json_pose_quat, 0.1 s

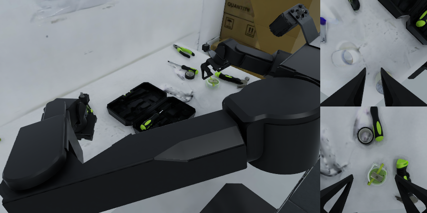R 449 -322 71, 33 -4 -94, -10 -100 0, 99. L 478 331 118, 17 -19 -97, -74 -67 0, 34. Camera -56 514 708, 53 -52 -67, -70 -71 0
{"right": {"position": [0.449, -0.322, 0.071], "rotation": [0.010, 0.984, -0.048, 0.170], "gripper": 0.099}, "left": {"position": [0.478, 0.331, 0.118], "rotation": [0.052, 0.907, -0.401, 0.119], "gripper": 0.034}}

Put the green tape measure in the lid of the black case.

{"right": {"position": [0.450, -0.318, 0.072], "rotation": [0.012, 0.984, -0.041, 0.175]}, "left": {"position": [0.478, 0.347, 0.118], "rotation": [0.050, 0.914, -0.385, 0.119], "gripper": 0.035}}
